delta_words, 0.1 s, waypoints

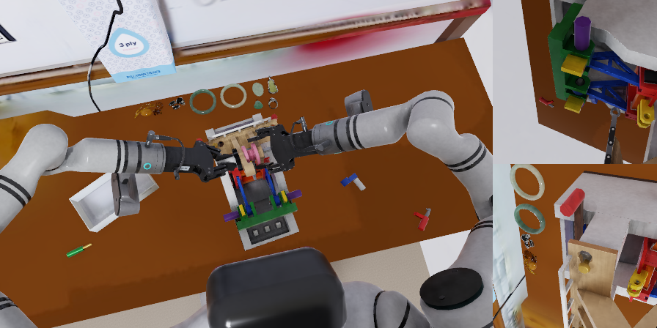R 28 735 216, -76 65 3, 30 38 -88, 52. L -38 738 196, 87 49 8, -30 38 87, 17. Camera 975, 0 97 25, 100 0 0

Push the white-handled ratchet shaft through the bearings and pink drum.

R right 0 tipnear 1 close 1 L right 2 tipaway 11 tipleft 3 close 17
